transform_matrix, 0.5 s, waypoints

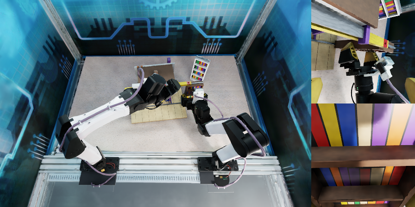R 360 -195 114, 96 10 -26, 10 -99 0, 84. L 284 -59 260, 54 -58 -61, 17 -63 76, 92. Camera -152 -7 942, 48 2 -88, 0 -100 -2
right matrix: 0.260 0.102 0.960 0.360 0.028 -0.995 0.098 -0.195 0.965 0.001 -0.261 0.114; gripper: 0.084
left matrix: 0.821 0.174 0.544 0.284 0.518 -0.628 -0.581 -0.059 0.241 0.758 -0.606 0.260; gripper: 0.092

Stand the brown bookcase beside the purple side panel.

right matrix: 0.258 0.096 0.961 0.360 0.017 -0.995 0.095 -0.188 0.966 -0.008 -0.259 0.115; gripper: 0.043
left matrix: 0.825 0.170 0.538 0.284 0.510 -0.632 -0.583 -0.058 0.241 0.756 -0.609 0.261; gripper: 0.093
